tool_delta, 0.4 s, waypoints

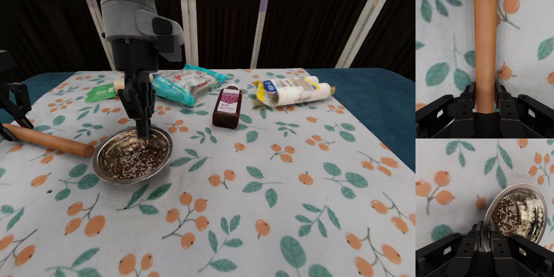R -130 224 269, 1 89 -46, 1 -46 -89, 9. L -425 244 292, 0 100 -1, -30 -1 -95, 25. Camera 270, 0 68 73, 100 1 0

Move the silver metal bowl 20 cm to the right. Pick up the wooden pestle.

R533516470500500500491 L506499441500500500475
